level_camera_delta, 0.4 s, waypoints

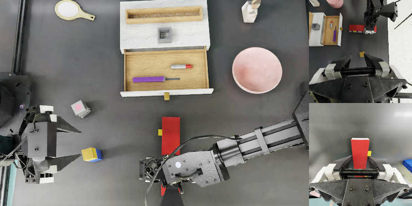R 15 786 10, -1 100 1, -100 -1 2, 48. L -197 642 64, 61 79 8, 7 6 -100, 45. Camera 804, -3 97 24, 100 4 0

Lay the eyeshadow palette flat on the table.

R501501502500500499488 L476528474495477491501
